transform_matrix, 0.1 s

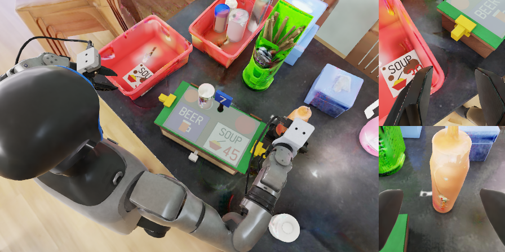R 332 -358 153, 88 -10 -46, -13 -99 -2, 75. L 228 155 200, 44 -65 -62, -82 -57 2, 40. Camera -4 -202 809, 31 15 -94, 43 -90 -1
right matrix: 0.456 -0.126 0.881 0.332 -0.078 -0.992 -0.101 -0.358 0.887 -0.023 -0.462 0.153; gripper: 0.075
left matrix: 0.368 -0.818 0.442 0.228 -0.495 -0.575 -0.651 0.155 0.787 0.021 -0.617 0.200; gripper: 0.040

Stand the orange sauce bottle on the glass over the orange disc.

right matrix: 0.434 -0.143 0.890 0.333 -0.079 -0.990 -0.121 -0.366 0.897 -0.018 -0.441 0.164; gripper: 0.076
left matrix: 0.368 -0.818 0.442 0.228 -0.495 -0.575 -0.652 0.155 0.787 0.022 -0.616 0.200
